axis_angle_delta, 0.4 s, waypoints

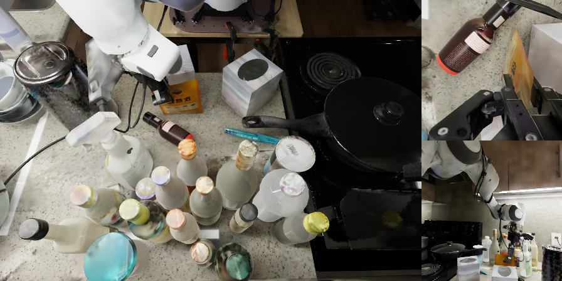R 579 -162 133, -18 16 -97, -96 -23 14, 23. Camera 936 -54 592, -45 0 -90, 0 100 0

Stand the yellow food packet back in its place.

position: -0.2 0.1 0.0; rotation: -0.94 0.11 0.33 0.1; gripper: 2.3
